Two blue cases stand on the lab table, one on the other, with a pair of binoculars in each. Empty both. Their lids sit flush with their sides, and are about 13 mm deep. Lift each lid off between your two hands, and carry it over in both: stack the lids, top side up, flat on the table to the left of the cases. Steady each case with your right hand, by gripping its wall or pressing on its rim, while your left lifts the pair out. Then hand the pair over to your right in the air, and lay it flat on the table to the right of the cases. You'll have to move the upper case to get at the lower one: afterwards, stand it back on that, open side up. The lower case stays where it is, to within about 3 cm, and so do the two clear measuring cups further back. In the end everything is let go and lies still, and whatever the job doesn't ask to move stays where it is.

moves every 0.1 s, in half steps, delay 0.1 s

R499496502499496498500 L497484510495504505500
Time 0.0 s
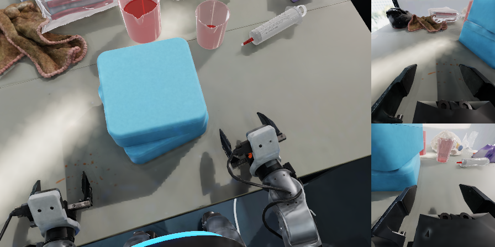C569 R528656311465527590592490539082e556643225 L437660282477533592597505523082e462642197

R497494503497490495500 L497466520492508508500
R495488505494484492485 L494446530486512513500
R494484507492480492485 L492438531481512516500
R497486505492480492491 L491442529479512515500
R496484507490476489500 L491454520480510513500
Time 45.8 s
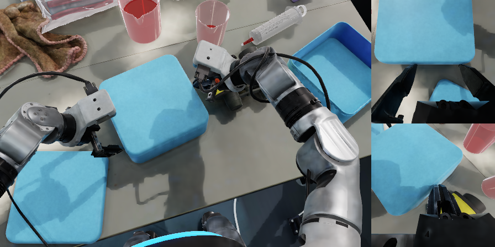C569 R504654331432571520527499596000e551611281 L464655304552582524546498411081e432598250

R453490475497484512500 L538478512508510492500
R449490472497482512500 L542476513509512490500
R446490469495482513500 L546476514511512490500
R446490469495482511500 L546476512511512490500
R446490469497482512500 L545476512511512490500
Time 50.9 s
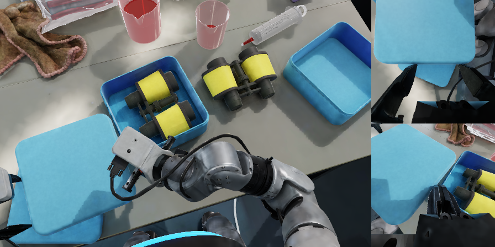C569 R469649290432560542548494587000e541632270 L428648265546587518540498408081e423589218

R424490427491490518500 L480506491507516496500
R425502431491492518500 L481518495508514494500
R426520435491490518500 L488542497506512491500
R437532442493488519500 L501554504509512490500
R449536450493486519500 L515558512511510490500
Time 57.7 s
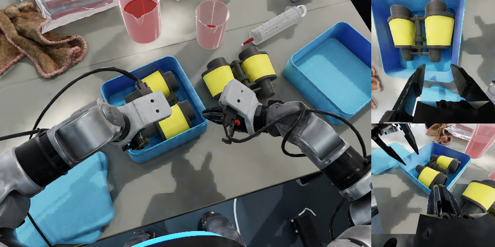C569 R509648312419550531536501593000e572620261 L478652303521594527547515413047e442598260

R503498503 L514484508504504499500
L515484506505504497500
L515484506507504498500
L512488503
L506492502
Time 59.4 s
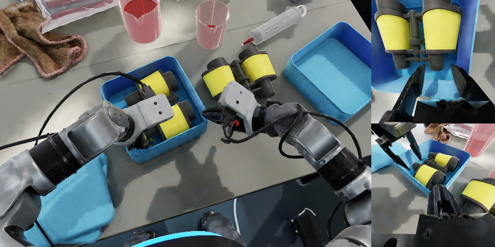C569 R509651313419550532537500593000e571622261 L479661306525593527546513412047e444603261

R497520495 L504524509
R500524494 L506516508
R500522494 L503512505
R502522492495500497500 L503510505
R503522490493500496500 L501508502499500502460
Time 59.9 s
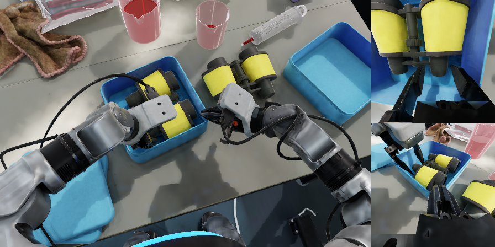C569 R508652314418547533536498593000e571623260 L481664307524593527546514412047e446606262

R503522490493500496500 L500506500499502502460
R503522490491502496500 L498506499499502502466
R503522490493502496500 L498506499499502502467
R503522490493500496500 L498504501499500502467
R501520490493500496500 L498504499499500502467
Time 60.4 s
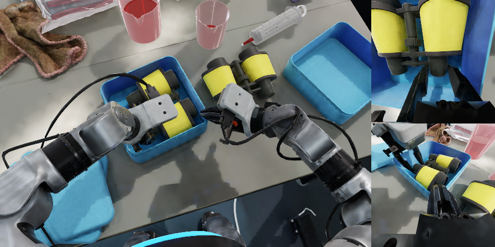C569 R508652314418547533536498593000e571623260 L481665308524593527546513412033e446606262

R503522490493500496500 L499504498
R503520490493500496500 L499504498
R503520490493500496500 L496500499
R503520490493502496500 L496496499
R503520490493502496500 L493482496
R503520490493500496500 L489468495
R503520490493500496500 L486446496
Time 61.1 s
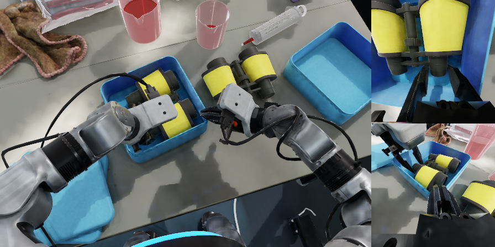C569 R508652314418546533536497593000e571623260 L480664307523594526545513412033e446605262

R503520490493500496500 L491430502
R502520492493500496500 L497442503503500495490
R503520490493500496500 L499448502503500495490
R503520490493500496500 L498450501
R503520490493500496500 L497446503505500497490
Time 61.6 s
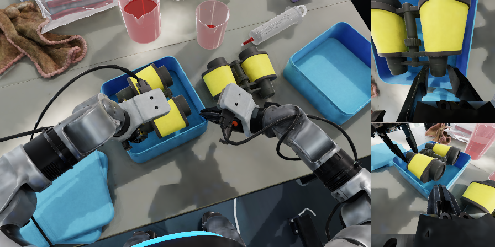C569 R508652314418546533536497593000e571623260 L477654306522594525545512412033e443599261

R503520490493500496500 L499450504505500495490
R503520490493502496500 L501458502503500495490
R503520490493502496500 L500468506505500495490
R503520490493500496500 L502472507
R503520490491500496500 L500470506
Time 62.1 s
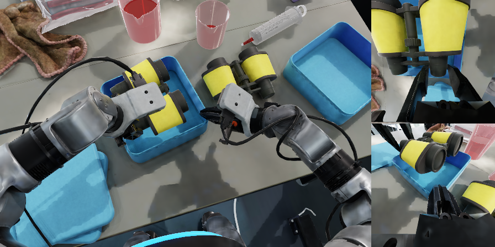C569 R507652314418546533536497593000e571623260 L476650305522594525545512412033e442595260

R503520490491500496500 L500466506
R502520492493500496500 L500464506
R503520490493500496500 L503466505
R504520493493502496500 L502472507
R503520490493502496500 L502478507
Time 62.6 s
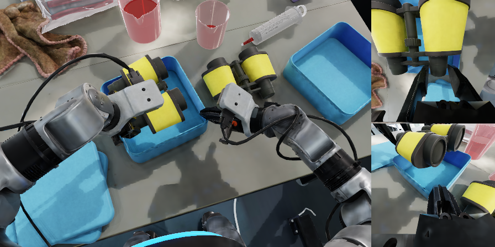C569 R507652314418546533536497593000e570623261 L475646305522594525545513412033e441593260

R503520490493500496500 L502482507
R503520490493500496500 L504482509
R503520490493500496500 L504482509
R504520491493500496500 L504482509
R504520491493502496500 L504486507
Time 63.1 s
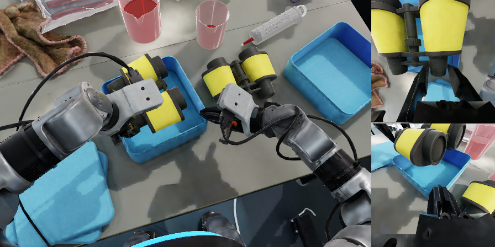C569 R507652314418547533536497593000e570623261 L475645305523594525545513412033e441593259

R504520491493502496500 L503492505
R504520491493502496500 L501496502
R503520490493500496500
R503520490493500496500
R503520490491500496500
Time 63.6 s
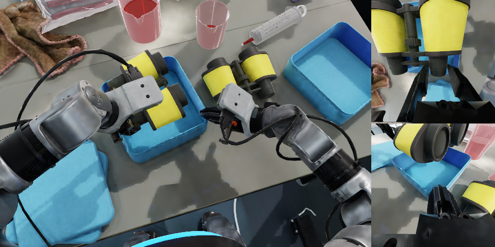C569 R507652314418546533536497593000e571622261 L475644305524593527546514412033e441592259

R504520491493500496500
R507512489493500496500 L498496499
R509504490493502496500 L496492499
R513488491488500497500 L494486498498504499490
R516470494484500498500 L493484496498510501490
R516450502476498498500 L489488495499524502490
R510432509471494501500 L483496495501532504490
R509426515465492501540 L483502494501542504490
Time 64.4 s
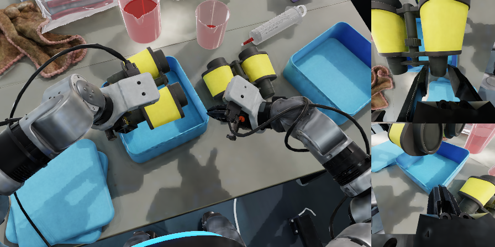C569 R511648314420554527535505593000e572618263 L474640305527593525538513409033e440590258

R514434516459494500540 L487504493501548504490
R511460507469498500540 L488504497501532504490
R509468506469498500531 L486502496501530504490
R503464505469496500518 L487504495499530504490
R499464510475496500508 L486504496499528504490
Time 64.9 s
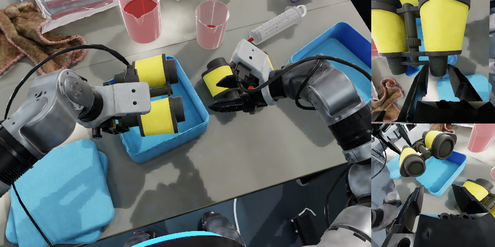C569 R512634317419558509530528591059e567608272 L473639304533593517509515401033e437589256

R493486504476496498500 L488506497499526504490
R483494502478496498500 L487508495497524503490
R477492502480496499500 L489506495498524501490
R481494501484498498500 L489506495498520501490
R487496501490500497500 L491508496498512501490
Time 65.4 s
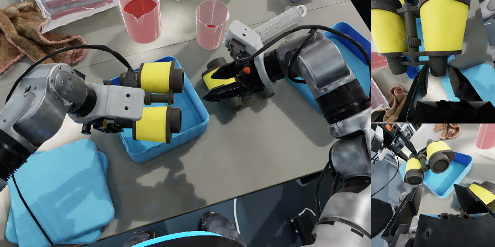C569 R510631318420559498529541586060e561604278 L471639303535593511491515402033e437590256

R487496501492498498500 L491508496498516501490
R484494500494498500500 L491508494498522501490
R479494501492496500500 L489506493498528501490
R487494501 L491506494498526501490
R491494502 L493506494498524501490
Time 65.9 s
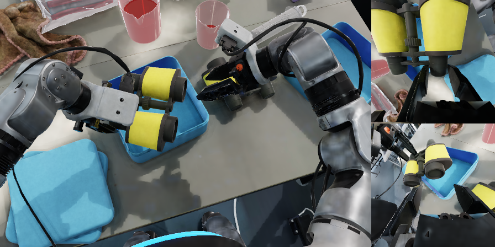C569 R507632318420560493529547583060e557603280 L470639303535593506476515404033e437591256

R498494501 L497506497498514501490
R495492503 L501504498498506499490
R493492502 L501504498
R493492502 L501504498
R494492500 L501506496
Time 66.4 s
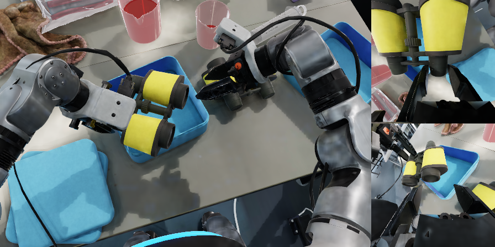C569 R507632318421560493529548583060e556602280 L469639302535594503467515407033e438592257

R496494499 L501506498
R498496499 L501504498
hold
hold
hold
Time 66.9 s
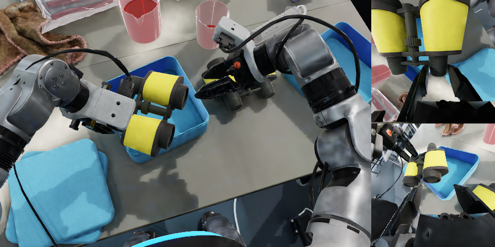C569 R506631318421560493528547583060e556602281 L469640302535594503468515406033e438592257

hold
hold
R492504498
R485508494502500501500
R472514489502498501500
R467516483
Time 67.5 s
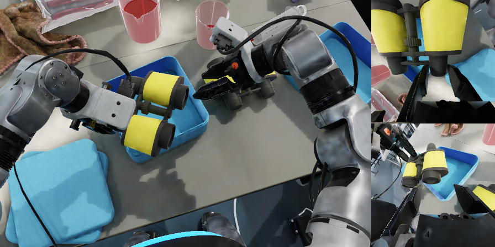C569 R505632318421561494529545584060e556603281 L469640302535594502468514406033e438592257

R469516486499496502500
R474514487
R480512491
R482510491
R484510492
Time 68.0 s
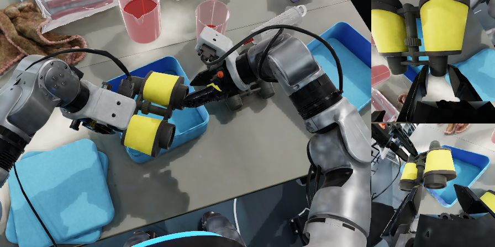C569 R499635316421561493527544585060e554606281 L469640302535594502468514406033e438592257

R486510492
R487508493
R487508493
R491506494
R493504494
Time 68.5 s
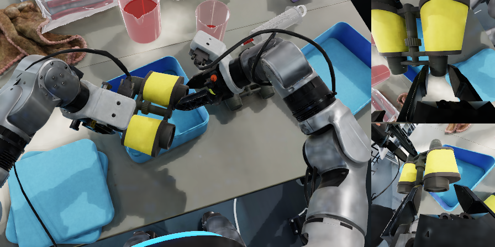C569 R497637315421561493527544585060e553607281 L469640302535594502468514406033e438592257

R495502495498500501460
R497502495498500501460
R499504498498502499460
R499504498498502499460
R501502498498500501460
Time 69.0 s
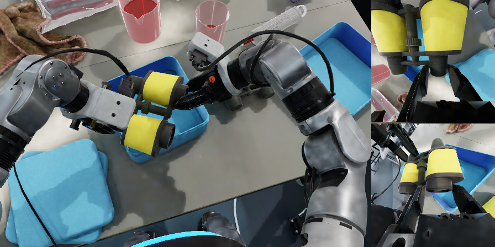C569 R497637314421561492527545585048e553607281 L469640302535594502468514406033e438592257

hold
hold
hold
hold
hold
L500498500
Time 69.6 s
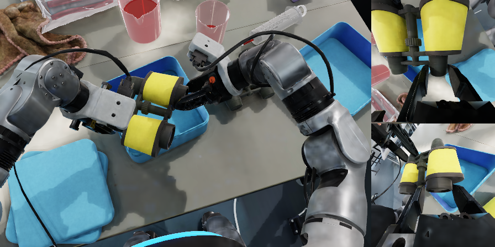C569 R497637314421560492526546585048e553607281 L469640302535594502468514406033e438592257

L500496500
L492480498500500500516
L486462498500500500516
R519502499501508498490 L472442495500498500514
R535494493502512501490 L460440494498492499500
R555488487501518504490 L454458488498488499500
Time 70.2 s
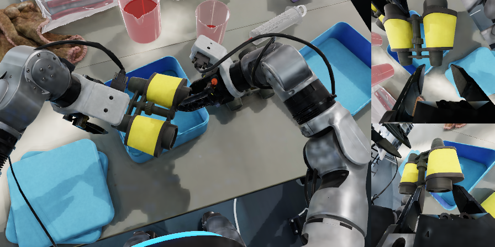C569 R501640314423563496533546583048e557608279 L466631302535593503468515407048e437589255

R562482485502522507490 L455476484497484497500e480478472
R563480488502522507490 L455488482497484497500e481480470
R561476487504522507490 L458500479495484497534
R565476488504522507490 L457510476495482497534
R569478487504524507490 L455510476495482497521
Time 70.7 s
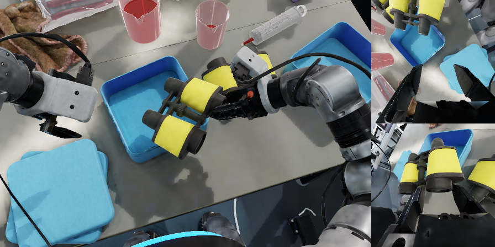C569 R516641311423564508546546575048e569610270 L458627299538592507477516404068e433585250

R569476489506524508490 L455514474495480497505
R568472493508524508490 L457518474495480497500
R567472495509526506490 L458520472495480497500
R569474495509526506490 L460522473495482497500
R569476495511526507490 L456524470495480497500
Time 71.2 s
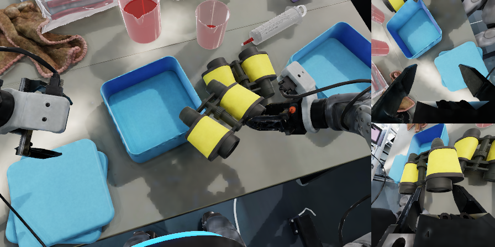C569 R534642307427564523561547563048e579608256 L449628294540591511490517402081e428585242

R566476499511526505490e520498445 L460524473495482497500
R557490494513526505490e515516442 L461522473495482497500
R552510489512528503490 L463522474495484497500
R551524486509526498490 L465520474495484497500
R540530488509524498490 L474518481494488498500
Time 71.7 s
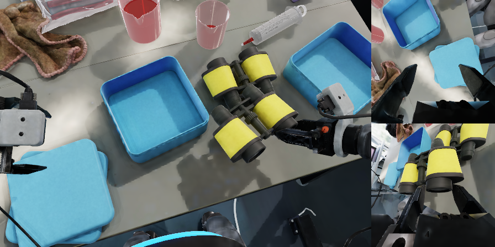C569 R548646302433563539573549548048e583610243 L441631289541590515502516401081e425586236

R535540486509524498490 L483514485494492498500
R534554480506526500490 L487514488496494499500
R532552481505522497490 L488512491496494499500e501492496
R529550483505520497490 L490510491496494501500e502490499
R518538488505510497490 L492512492494496500500
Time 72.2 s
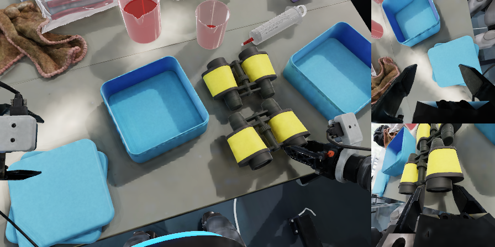C569 R556658297442562553581548533048e582617232 L439631288541590518505517402081e425586233

R509530490 L490516489492496500500
R505518497 L494512492494496500500
R503512497 L493510494494496500500
R503502495 L495508495
R504494491 L497506497
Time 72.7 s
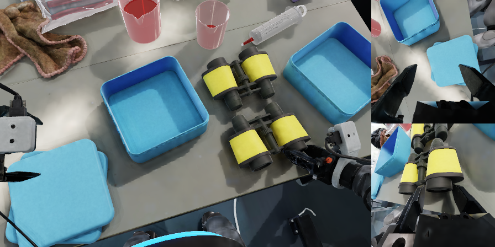C569 R557662298443560556582547533048e581619229 L438633287541590516507514401081e425585233

R505472489497500497515
R506448491499500498515
R510436511506494493513
R520446526510492486500
R532462545514488479500
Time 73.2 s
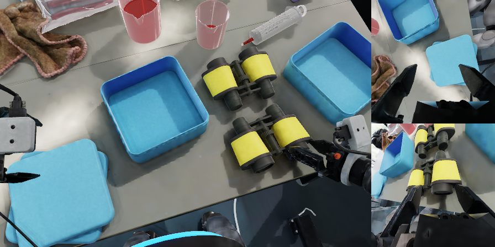C569 R558654298444561556583543535062e583616230 L438633287540590515507514401081e425585234

R543472559519486476500
R542490546512490476500
R543500542512490476468
R542498546513488474468
R540498544513490474480
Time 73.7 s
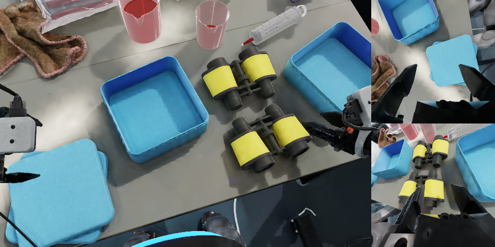C569 R564647311446560559583526549042e584612239 L438633287540590515507514401081e425585234

R538506535508492475500
R534512529507492479500
R534510529507492481500
R531512523505494483500
R527510515502496484500
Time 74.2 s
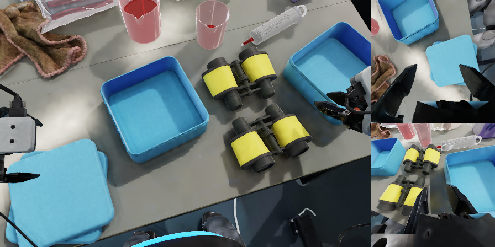C569 R569646320449560562582511557030e582611248 L438633287540590515507513401081e425585234

R521508507501498488500 Le504490501
R519506505501498490500 Le504488501
R517506506503498490500
R518506511503496490500
R518506511503496490500
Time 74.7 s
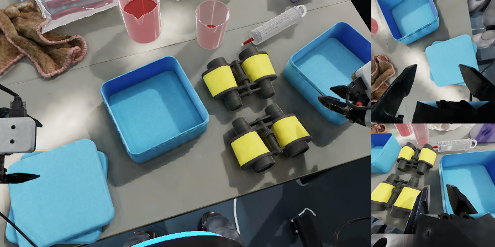C569 R572646324451560563580504559030e581611251 L438634286540590515508513401081e425584234

R516508508501498490500 L501496502
R515510500498500491500 L501496502
R509508496
R507506496
R507504496
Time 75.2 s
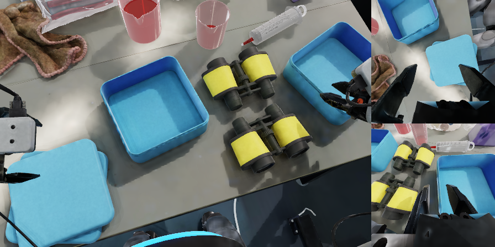C569 R573647325452561563580501560030e580612253 L438633287540590515508513401081e425584234

R507504496
R507504498
R505502497
R504500499
hold
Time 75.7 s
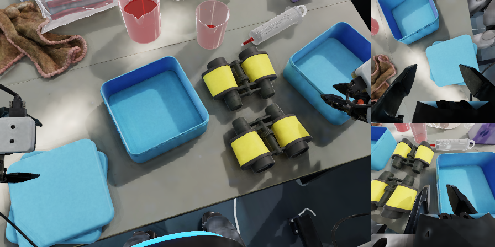C569 R574648325453562562580500560030e580612253 L438633287540590515508513401081e425584234

hold
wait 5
R500512500
R499524502500498500500
R497544503
R498560501499496502500
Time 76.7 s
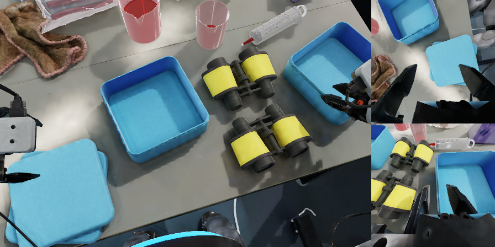C569 R574650326453562563580500561030e579613254 L438633287540590515507513401081e425584234

R499562498
R501554496
R501538496
R499524498
R497512497
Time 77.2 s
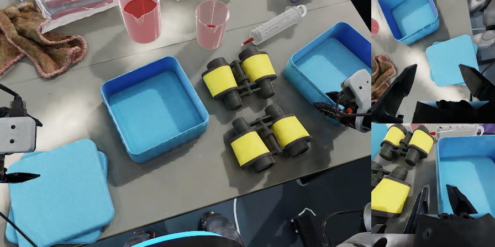C569 R574659326452562562579500561030e576618257 L438633287540590515507513401081e425584234

R495508497
R492506498500498500469
R494506498498498499469
R492506498498498499483
R495506497
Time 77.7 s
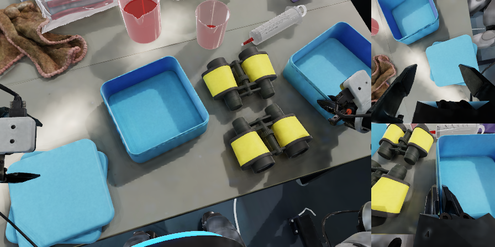C569 R574659326452562562579499561004e575618258 L438633287540590515507513401081e425584234

R497506497
R499506496
R499500496
R499494498
R497474497
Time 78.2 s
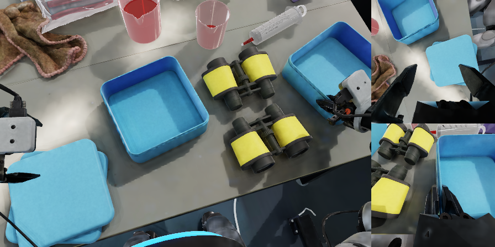C569 R573659326452562562579499562004e576617257 L438633287540590515507513401081e425584234

R497454497
R490426497
R483402504505502503496
R480400511509500504496
R480414513511500505496
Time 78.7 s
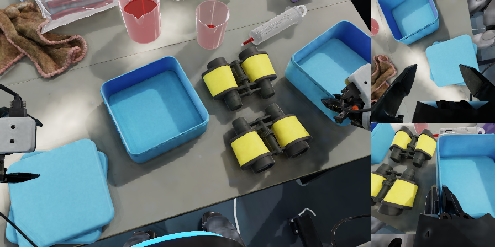C569 R573650323453566558579502562004e580612253 L438633287540590515507513401081e425584234

R489446512509500504496
R495464511510502503496
R499474512510502501496
R501474513510500501496
R501476513508500500496
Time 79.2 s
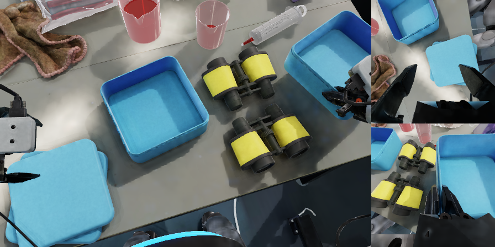C569 R570645323452565559579503562004e581609252 L438633287540590515507513401081e425584234

R501476511508500500496
R502482509506500500496
R498486506
R499494504
hold
